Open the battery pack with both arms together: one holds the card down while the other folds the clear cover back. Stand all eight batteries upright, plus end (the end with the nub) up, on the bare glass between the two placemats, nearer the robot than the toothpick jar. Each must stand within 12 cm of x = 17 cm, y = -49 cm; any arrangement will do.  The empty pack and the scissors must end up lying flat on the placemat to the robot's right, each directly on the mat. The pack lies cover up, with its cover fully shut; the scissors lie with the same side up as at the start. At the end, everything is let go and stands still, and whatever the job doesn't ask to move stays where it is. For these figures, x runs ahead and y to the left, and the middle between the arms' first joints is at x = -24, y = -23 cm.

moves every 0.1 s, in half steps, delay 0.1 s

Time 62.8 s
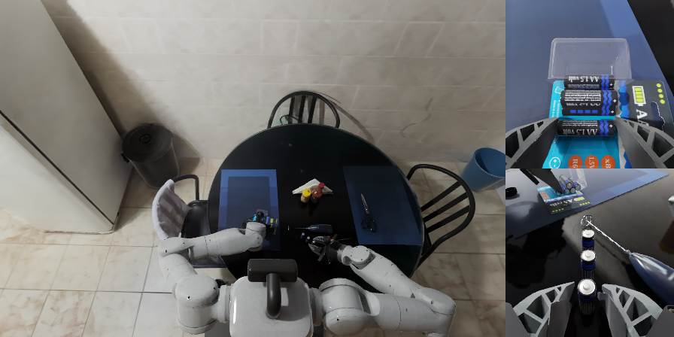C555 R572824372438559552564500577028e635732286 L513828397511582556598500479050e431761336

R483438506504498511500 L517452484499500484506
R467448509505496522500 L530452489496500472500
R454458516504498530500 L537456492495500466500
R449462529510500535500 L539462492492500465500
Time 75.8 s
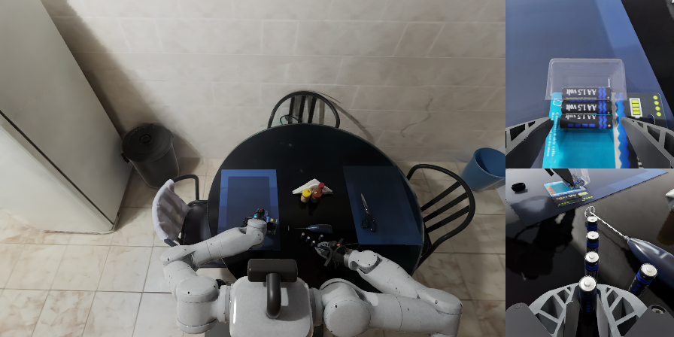C555 R578824367438559551563500578013e636727284 L514827400511582556598500480063e435768331

R501502504500500500516 L503506505500500500482
R500502502500500500516 L500502502500500500482
R502502500500500500510 L502498500500500498490
R502504500
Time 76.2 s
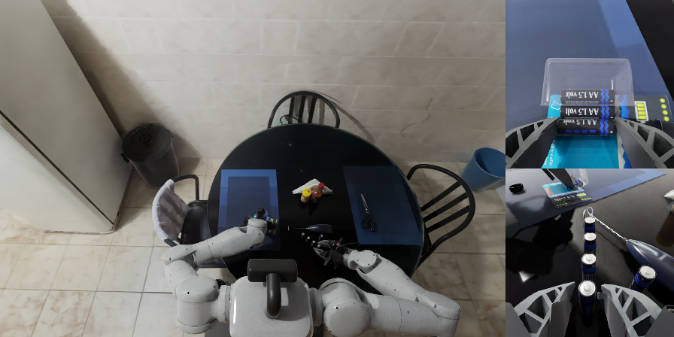C555 R577824368437559551563500578027e636729282 L514829401511582556598501480050e436769332

R506480499 L500480490
R502472500 L500480490
R489468486495494497500e494516442 L502470489499502496506
R478456494500500508500e492542416 L513462483497500484500
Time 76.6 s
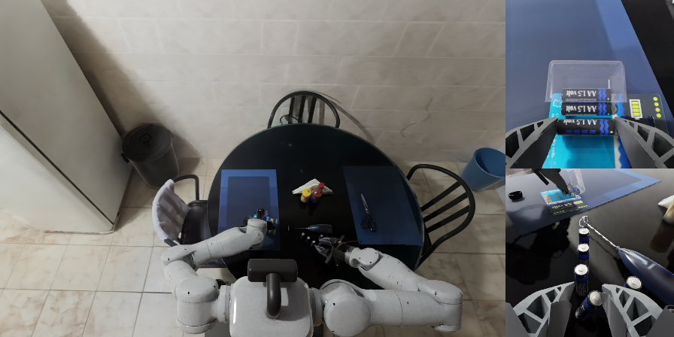C555 R577821368437559551562500578028e637722288 L514826400512582556598500480050e434768331

R478436521506506519500e495518458 L529452483496500474500
R460456525505502525500 L535460484493500469500
R447468528506500529500 L536464486492500465500
R448478525505498525500 L534466487492500465500e484510473
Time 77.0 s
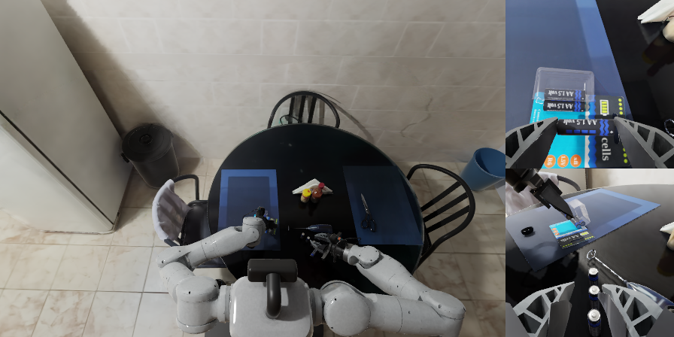C555 R571811371431548554564506577028e636725282 L519819397525581553597484479050e431767330

R446490514503494522500 L536466486492500465500e488514472
R443490512502496528500 L537468484492498465500
R445486518502496528500 L534468487492498465500
R445484520504496528500 L536468486492500465500
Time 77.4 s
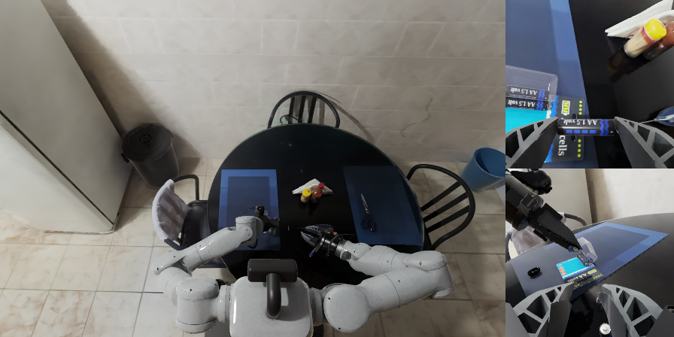C555 R559803379421526556561516578028e633717311 L528811394548573548588456481050e428769325

R443482522504498530500 L534466489493500467500
R443482522504498530500e448516593 L536466486492500465500
R443478520499496523500 L534466487492498465500
R465492508498494509500 L516484490494498481500
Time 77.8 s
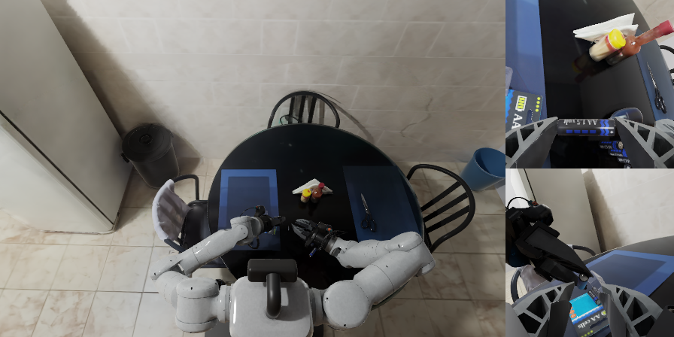C555 R548797385418506557556527578028e626720326 L536803391565561545573434484050e427770321

R490498500 L503496497
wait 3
Re502500500
R503500497502498498500e502494498
R507496492501494496500e505488495
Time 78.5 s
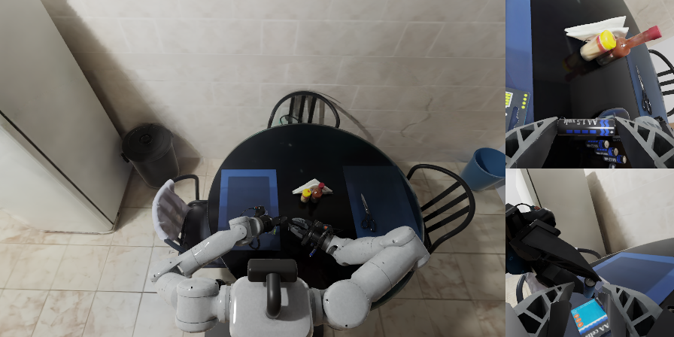C555 R545797385416505555554528579028e624720329 L538802390568559544570430485050e426771320

R510492492502492491500e506480490
R512490489504490489500e510474488
R513486485502488489500e509472484
R518486480501486487500e512468481
